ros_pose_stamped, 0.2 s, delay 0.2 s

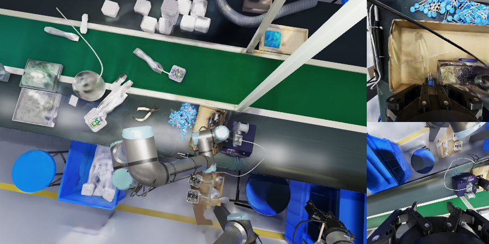R 374 -442 428, 48 1 -87, -1 100 1, 88. L 472 40 17, 2 -5 -100, 96 28 0, 18. Camera 271 163 1338, 14 9 -99, 50 -87 0
right_pose: {position: {x: 0.3741, y: -0.4418, z: 0.4278}, orientation: {x: -0.003, y: 0.968, z: 0.004, w: 0.250}}
right_gripper: {position: 0.0875}
left_pose: {position: {x: 0.4723, y: 0.0395, z: 0.0166}, orientation: {x: 0.599, y: 0.801, z: -0.016, w: 0.022}}
left_gripper: {position: 0.0176}

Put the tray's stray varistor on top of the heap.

right_gripper: {position: 0.0876}
left_pose: {position: {x: 0.4716, y: 0.0409, z: 0.0269}, orientation: {x: 0.598, y: 0.801, z: -0.017, w: 0.022}}
left_gripper: {position: 0.0000}
